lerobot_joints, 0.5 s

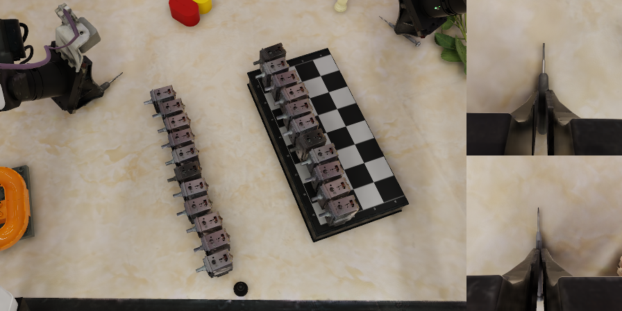R joints -5 146 124 -36 -28 -39, 592 -298 18, 49 43 -75, 66 -75 0, 5. L joints 7 116 64 -1 39 39, 456 275 19, 54 -56 -63, -71 -70 1, 10. Camera -2 -2 752, 40 3 -92, 1 -100 -3
{"right_j1.pos": -5.3, "right_j2.pos": 146.2, "right_j3.pos": 123.7, "right_j4.pos": -35.7, "right_j5.pos": -28.0, "right_j6.pos": -38.5, "right_grip.pos": 5, "left_j1.pos": 7.1, "left_j2.pos": 115.5, "left_j3.pos": 64.4, "left_j4.pos": -0.7, "left_j5.pos": 38.5, "left_j6.pos": 38.9, "left_grip.pos": 12}

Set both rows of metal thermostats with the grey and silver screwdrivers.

{"right_j1.pos": -5.3, "right_j2.pos": 134.6, "right_j3.pos": 121.5, "right_j4.pos": -47.5, "right_j5.pos": -29.0, "right_j6.pos": -40.9, "right_grip.pos": 0, "left_j1.pos": 6.0, "left_j2.pos": 104.7, "left_j3.pos": 61.9, "left_j4.pos": -11.0, "left_j5.pos": 37.0, "left_j6.pos": 38.9, "left_grip.pos": 0}
